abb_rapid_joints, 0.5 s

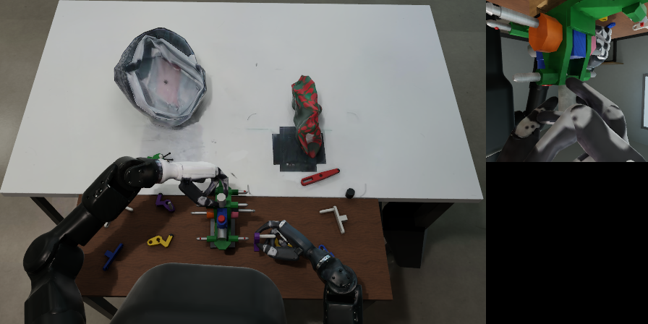R joints -12 -8 -4 -10 -11 19 49, 386 -63 81, -6 96 27, 100 6 0, 21, tips -74 90 151, -80 134 160, -83 101 130, -110 121 131, -96 103 84. L joints -58 33 -39 12 -10 8 -48, 445 26 171, -63 -73 -27, 75 -66 1, 20, tips 65 99 154, 69 142 159, 74 111 130, 101 133 132, 88 112 84. Camera 28 -40 1102, 49 2 -87, 5 -100 1
T_ROB_R: MoveAbsJ [-11.9,-7.6,-3.7,-9.8,-11.2,19.2,48.6], vmax, fine, tool0;
T_ROB_R: g_MoveTo 21.0;
T_ROB_R: Set_thumb [-74.2,90.4,151.1];
T_ROB_R: Set_index [-80.3,134.3,160.4];
T_ROB_R: Set_middle [-82.8,101.5,129.6];
T_ROB_R: Set_ring [-110.3,120.9,130.8];
T_ROB_R: Set_little [-96.5,103.3,84.4];
T_ROB_L: MoveAbsJ [-57.7,32.7,-39.4,11.9,-9.9,8.0,-47.7], vmax, fine, tool0;
T_ROB_L: g_MoveTo 20.0;
T_ROB_L: Set_thumb [65.0,99.2,153.8];
T_ROB_L: Set_index [68.8,142.4,158.7];
T_ROB_L: Set_middle [73.8,110.9,130.0];
T_ROB_L: Set_ring [101.2,132.7,132.2];
T_ROB_L: Set_little [88.4,111.7,83.6];

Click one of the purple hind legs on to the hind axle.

T_ROB_R: MoveAbsJ [-12.1,-6.7,-4.3,-10.2,-12.1,19.8,49.5], vmax, fine, tool0;
T_ROB_R: g_MoveTo 0.0;
T_ROB_R: Set_thumb [-74.3,90.2,151.2];
T_ROB_L: MoveAbsJ [-57.8,32.7,-39.8,12.2,-9.7,8.3,-48.1], vmax, fine, tool0;
T_ROB_L: g_MoveTo 0.0;
T_ROB_L: Set_thumb [65.1,99.1,153.8];
T_ROB_L: Set_index [68.8,142.1,158.6];
T_ROB_L: Set_middle [73.7,110.9,130.0];
